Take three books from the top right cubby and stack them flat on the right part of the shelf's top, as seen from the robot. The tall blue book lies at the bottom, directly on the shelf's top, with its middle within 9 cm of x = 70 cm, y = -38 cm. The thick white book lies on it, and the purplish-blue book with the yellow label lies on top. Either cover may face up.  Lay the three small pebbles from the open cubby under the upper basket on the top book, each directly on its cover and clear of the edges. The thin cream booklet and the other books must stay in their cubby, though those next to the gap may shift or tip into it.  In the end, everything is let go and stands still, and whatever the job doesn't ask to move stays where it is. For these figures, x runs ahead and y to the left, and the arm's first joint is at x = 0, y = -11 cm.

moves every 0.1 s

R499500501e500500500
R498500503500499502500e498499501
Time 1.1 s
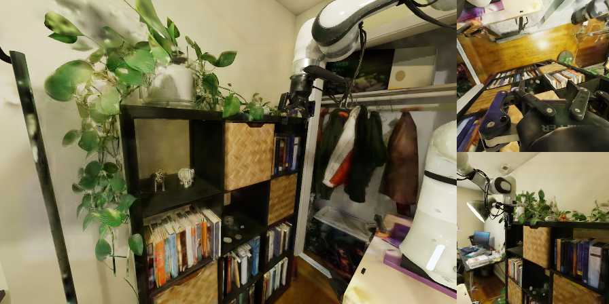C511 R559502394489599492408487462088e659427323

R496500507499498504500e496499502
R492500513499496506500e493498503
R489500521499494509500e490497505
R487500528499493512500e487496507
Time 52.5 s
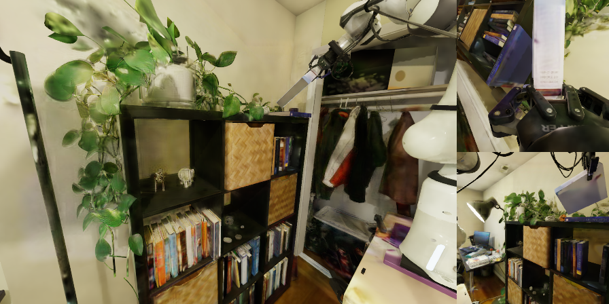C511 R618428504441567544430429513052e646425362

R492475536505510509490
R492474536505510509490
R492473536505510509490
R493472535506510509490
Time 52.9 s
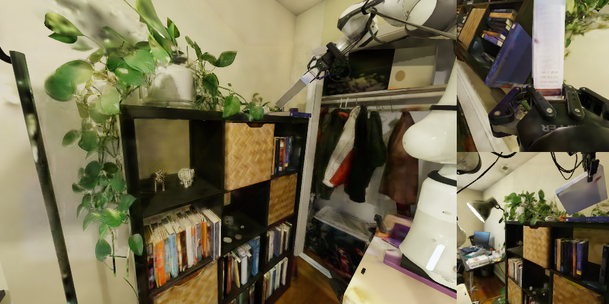C511 R617430506440567545431429514052e645425363

R495472533506510509490
R496471531506510509490
R496471529505510509490
R497471528505509508490
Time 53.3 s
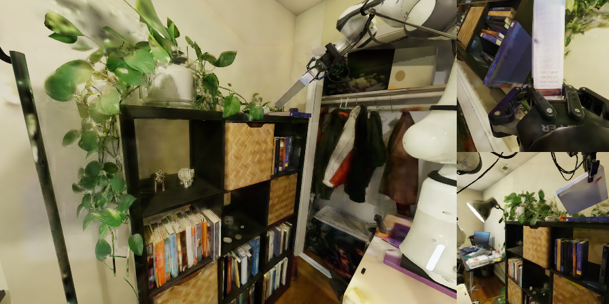C511 R616430507440566545431429514052e645426364

R496471528505509508490
R498473526505508507490
R500477521504507506490
R503484514503505503490
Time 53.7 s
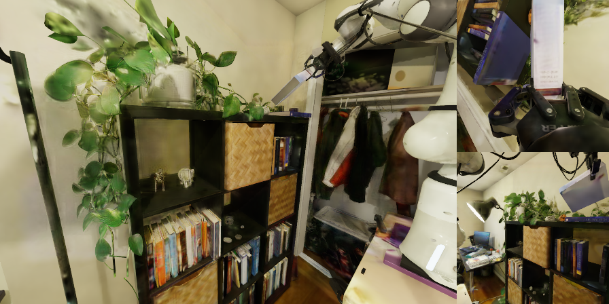C511 R614424513439561551437424516052e645426367

R505491507502503501490
R505497501
R503500499
R500502497
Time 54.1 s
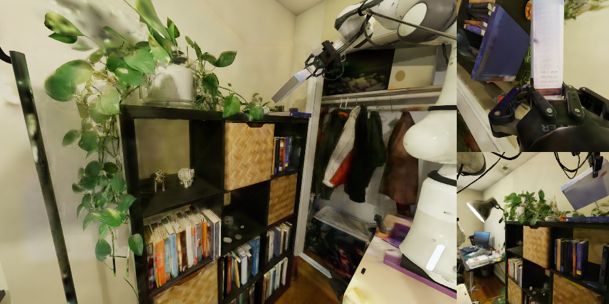C511 R616422515440560553438423516052e645427368

R499502497
R499502497
R500502497
R501502498
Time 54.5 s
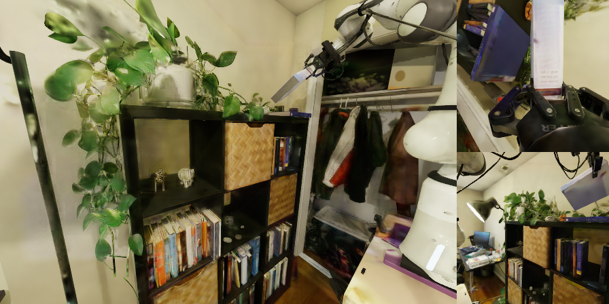C511 R615422515440560553438423516052e645427368

R501502498
R501502498
R501502498
R501502498
R499513506501500502490
R497523514501501504490
R500534513502501507490
R503540510503500510490
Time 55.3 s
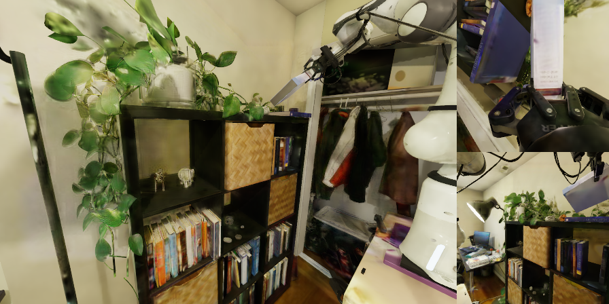C511 R616427517439558554440422517052e645427368

R506543503504499511490
R510543497504499512490
R514540490505499514490
R515536485505499516490
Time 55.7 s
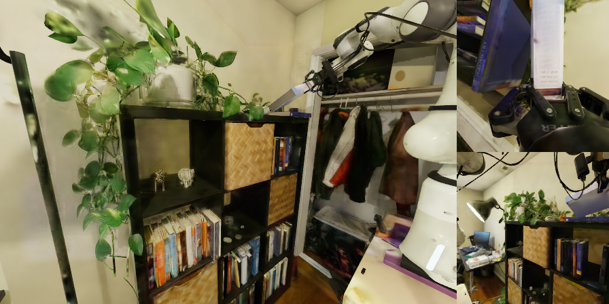C511 R619441521433549556450415515052e646426367

R515535482506498517490
R514538482506498518490
R512541483507498519490
R511542483507497519490
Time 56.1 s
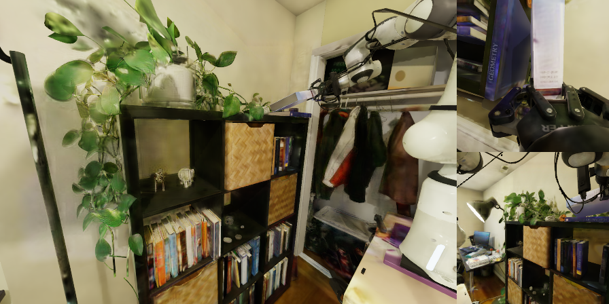C511 R626452520426529561471405511052e647426364

R506541483507496518490
R502537482506494515490
R499532484506493512490
R495522486505493507490
